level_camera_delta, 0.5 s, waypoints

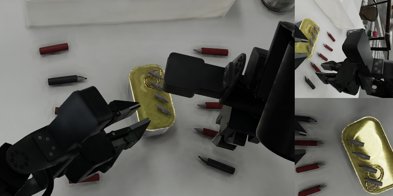R 263 823 260, -1 100 0, 22 0 98, 23. L 112 759 248, 75 43 50, 56 0 -83, 19. Camera 856, 16 93 34, 99 -17 0

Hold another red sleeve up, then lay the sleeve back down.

R501515500500500500501 L500500499500500500499
